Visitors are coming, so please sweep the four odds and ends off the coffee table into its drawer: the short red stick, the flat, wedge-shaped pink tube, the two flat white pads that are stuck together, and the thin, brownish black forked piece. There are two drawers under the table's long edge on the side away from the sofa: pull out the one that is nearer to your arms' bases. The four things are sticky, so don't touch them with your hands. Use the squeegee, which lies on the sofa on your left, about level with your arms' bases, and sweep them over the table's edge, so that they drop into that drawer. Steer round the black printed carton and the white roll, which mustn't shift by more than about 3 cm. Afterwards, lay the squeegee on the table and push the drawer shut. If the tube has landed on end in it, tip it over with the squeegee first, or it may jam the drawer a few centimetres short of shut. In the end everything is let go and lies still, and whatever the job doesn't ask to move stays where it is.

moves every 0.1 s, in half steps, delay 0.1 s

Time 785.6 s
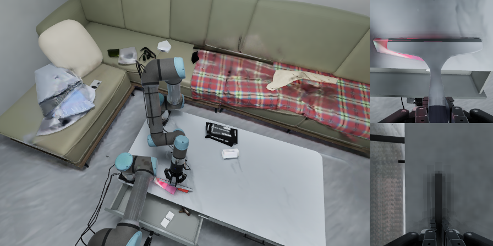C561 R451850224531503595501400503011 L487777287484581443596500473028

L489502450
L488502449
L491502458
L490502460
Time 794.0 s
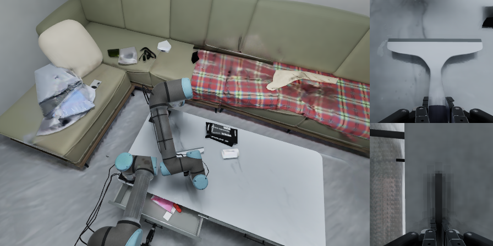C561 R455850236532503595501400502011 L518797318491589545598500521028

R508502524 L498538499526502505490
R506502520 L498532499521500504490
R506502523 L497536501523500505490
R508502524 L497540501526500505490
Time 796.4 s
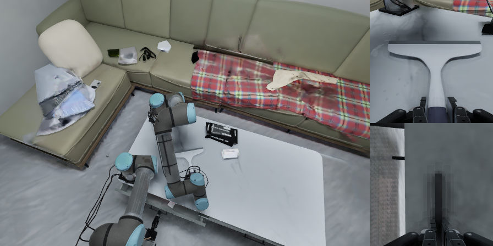C561 R461850256532503595501400502011 L517816319485568572598500520042

R510502535 L499498497500500500515
R511502534 L501486496
R511502534 L501474491
R509502527 L502474494
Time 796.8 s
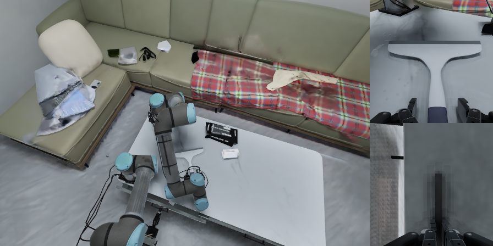C561 R463850261532503595501400502011 L517815319486568572598500520064

R507502526 L501466491
R507502526 L502462489
R506502520 L501464491
R507502522 L502462489
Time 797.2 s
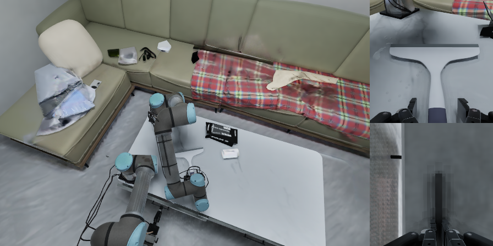C561 R464850264532503595501400502011 L517812318485568572598500520064

R507502522 L502462489
R506502520 L503464492
R506502520 L503464492
R506502520 L503466492
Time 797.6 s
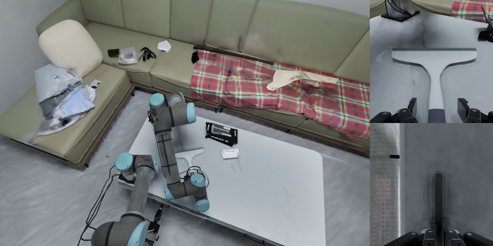C561 R465850267532503595501400502011 L518808317485568572598500520064

R505502518 L503466492
R505502518 L503468492
R505502515 L502470494
R503502514 L502472494
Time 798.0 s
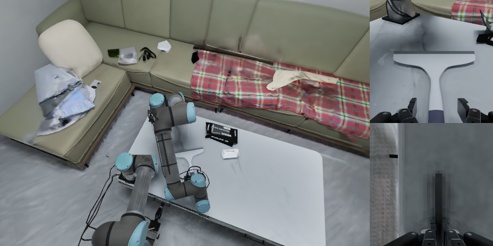C561 R466850269532503595501400502011 L518805316485568572598500520064

R504502512 L502476494
R502502511 L502478494
R503502509 L502478494
R503502509 L501480496
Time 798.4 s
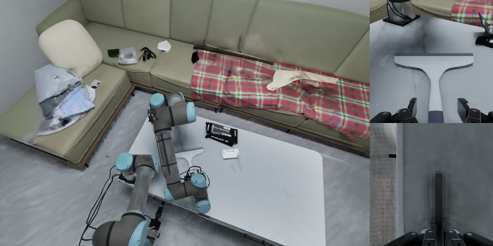C561 R466850271532503595501400502011 L518802315485568572598500520064

R503502507 L501482496
R501502506 L499484497
R501502506 L499484497
R501502506 L499486497
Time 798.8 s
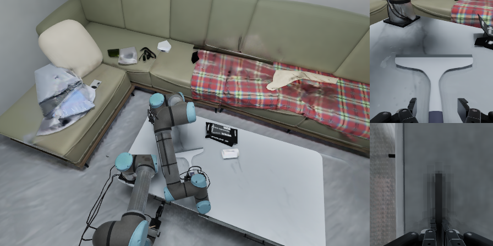C561 R467850272532502595501400502011 L518801315486568572598500520064

R501502506 L499486497
R501502506 L501486496
R502502504 L502486497
R501502503 L502486497
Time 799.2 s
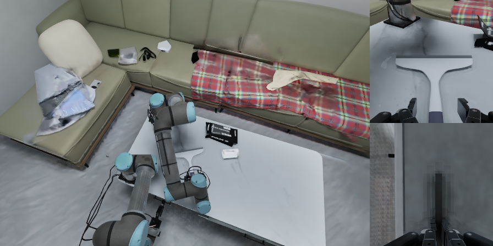C561 R467850273532503595501400502011 L518800314486568572598500520064

R501502503 L501488498
R501502503 L501488498
R501502503 L501488498
R501502506 L501488498
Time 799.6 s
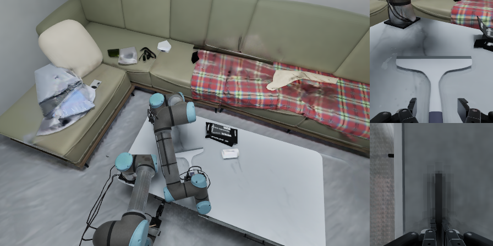C561 R467850274532502595501400502011 L518799314486568572598500520064

R501502506 L501486498
R501502503 L501488498
R501502503 L501490498
L501492498
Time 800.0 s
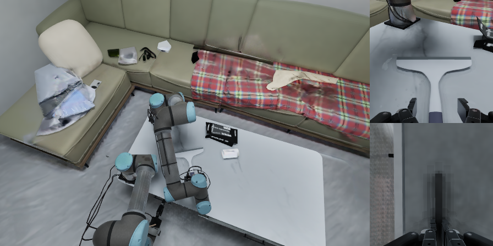C561 R467850274532503595501400503011 L518798314486568572598500520064

L501494498
L500494500
L500496500
hold
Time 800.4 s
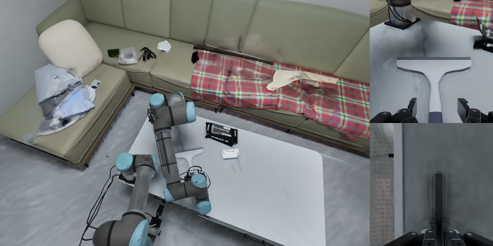C561 R467850274532503595501400503011 L518797314486568572598500520064

hold
hold
hold
hold
R501502503500500500540
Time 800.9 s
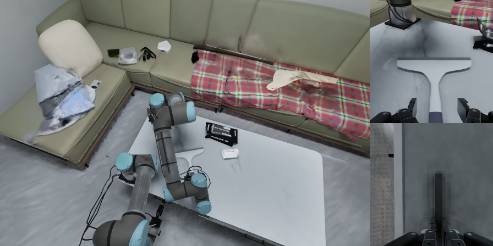C561 R467850274532503595501400503011 L518796314485568572598500520064

R501502503500500500540
R501502503500500500540
R501502503500500500540
R500500500500500500529
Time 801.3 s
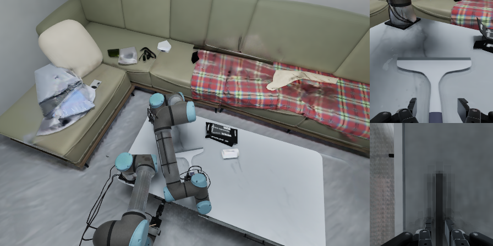C561 R467850274532503595501400503032 L518797314485568572598500520064

R500500500500500500514
hold
hold
hold
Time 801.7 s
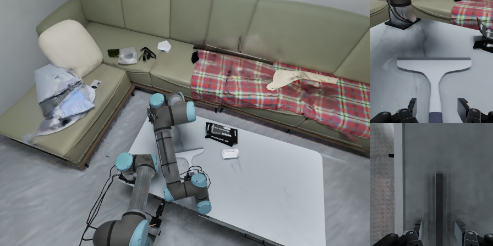C561 R467850274532503595501400503053 L518797314485568572598500520064

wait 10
R491496470
R474484416
R462478389
R466480402
R474486430
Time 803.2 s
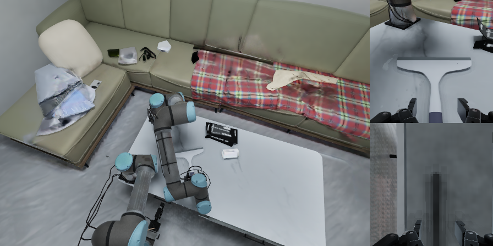C561 R465849267532503595501400503053 L518797314485568572598500520064

R486492460
R491496480
R497498491
R498500496
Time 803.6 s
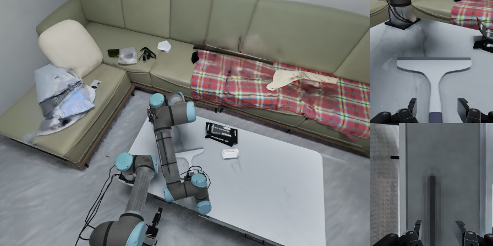C561 R463847261532503595501400503053 L518797314485568572598500520064

hold
hold
hold
hold
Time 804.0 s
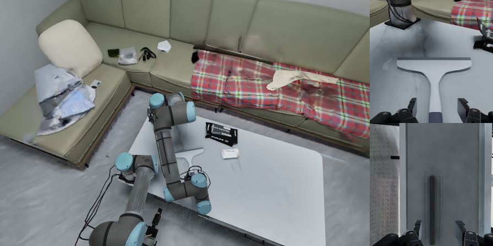C561 R462847260532503595501400503053 L518797314485568572598500520064

hold
hold
hold
hold
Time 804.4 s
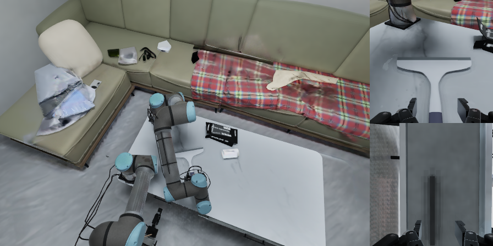C561 R462847260532503595501400503053 L518797314485568572598500520064

hold
hold
hold
hold
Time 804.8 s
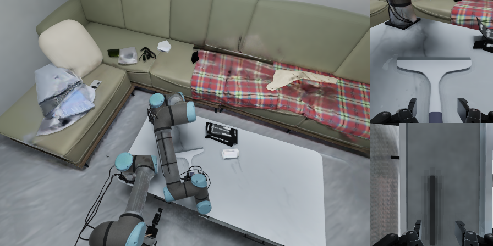C561 R463847260532503595501400503053 L518797314485568572598500520064

hold
hold
hold
hold
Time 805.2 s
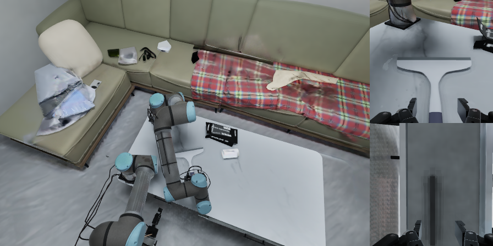C561 R463847260532503595501400503053 L518797314485568572598500520064

done
